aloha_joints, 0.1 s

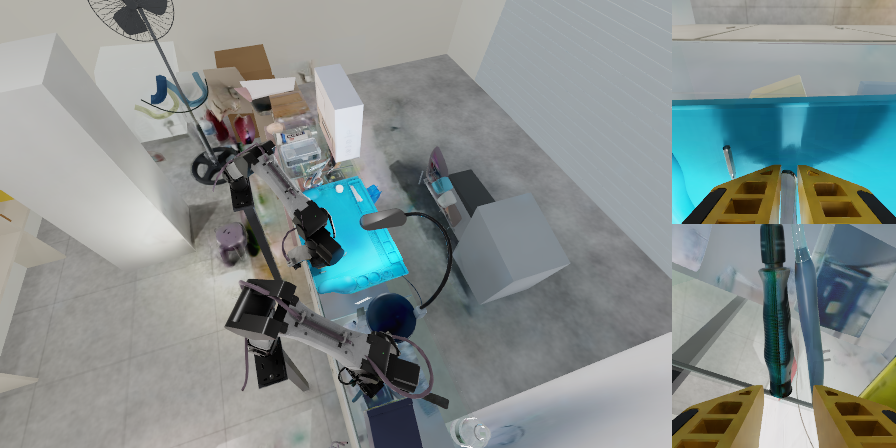R joints -34 97 62 -56 1 -57, 235 -470 59, -2 -1 -100, 40 -92 0, 27. L joints -63 136 111 -63 -3 116, 219 -101 21, 7 0 -100, -2 100 0, 8. Camera 141 -547 930, 16 53 -84, 96 -29 0
[-1.105, 2.371, 1.929, -1.099, -0.050, 2.024, 0.08, -0.588, 1.690, 1.082, -0.980, 0.020, -0.994, 0.28]

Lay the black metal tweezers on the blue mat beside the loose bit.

[-1.099, 2.397, 1.908, -1.077, -0.026, 2.029, 0.00, -0.588, 1.690, 1.082, -0.980, 0.020, -0.994, 0.29]
